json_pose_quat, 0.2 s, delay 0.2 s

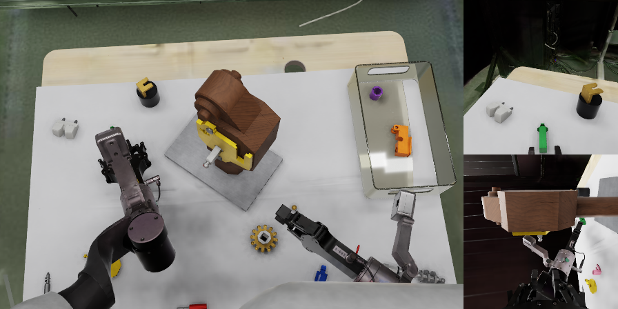R 269 -25 199, 63 77 -6, -5 -3 -100, 20. L 440 271 38, 80 34 -50, 38 -92 -1, 29. Camera 112 64 964, 32 -1 -95, -3 -100 0
{"right": {"position": [0.269, -0.025, 0.199], "rotation": [0.649, -0.682, 0.252, -0.226], "gripper": 0.020}, "left": {"position": [0.440, 0.271, 0.038], "rotation": [0.101, -0.849, -0.168, -0.490], "gripper": 0.029}}

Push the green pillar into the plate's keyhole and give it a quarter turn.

{"right": {"position": [0.269, -0.024, 0.199], "gripper": 0.021}, "left": {"position": [0.450, 0.275, 0.033], "rotation": [0.102, -0.850, -0.167, -0.490], "gripper": 0.030}}
